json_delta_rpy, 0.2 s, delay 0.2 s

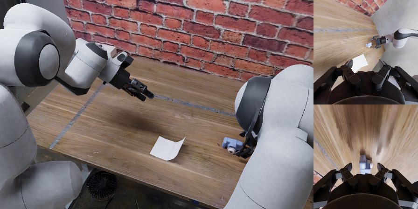R 563 -235 50, 17 43 -89, -98 1 -18, 85. L 519 146 225, 10 -80 -59, -43 -56 70, 85. Camera -221 -169 981, 67 25 -70, 35 -94 0

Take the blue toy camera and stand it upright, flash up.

{"right": {"position": {"x": -1.9, "y": -6.2, "z": 12.7}}}
